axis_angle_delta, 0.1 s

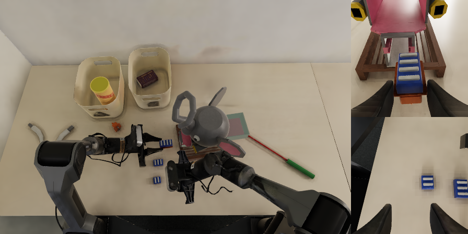R 145 26 136, -9 56 -82, 99 15 -1, 37. L 293 84 79, 15 -91 -39, -99 -15 -3, 33. Camera 21 8 915, 42 1 -91, 0 -100 -1

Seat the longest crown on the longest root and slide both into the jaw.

right position: 0.0 0.0 0.0; gripper: 3.7
left position: 1.2 -0.3 -0.4; rotation: -0.86 0.51 -0.02 1.3; gripper: 2.6
